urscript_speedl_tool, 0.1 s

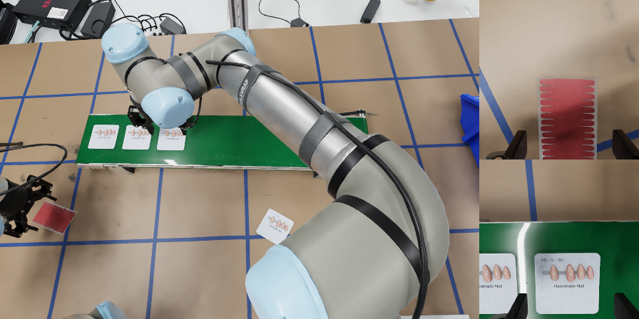R -223 700 395, 0 100 0, 100 0 -5, 83. L -552 768 198, 0 100 0, 35 0 94, 79. Camera 811, -5 91 40, 100 5 0

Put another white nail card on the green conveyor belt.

speedl(in_tool([-0.080, 0.140, 0.014, 0.00, 0.00, 0.27]), a=5) # right
rq_move(14) # right
speedl(in_tool([0.000, 0.000, 0.000, 0.00, 0.00, 0.00]), a=5) # left
rq_move(25) # left
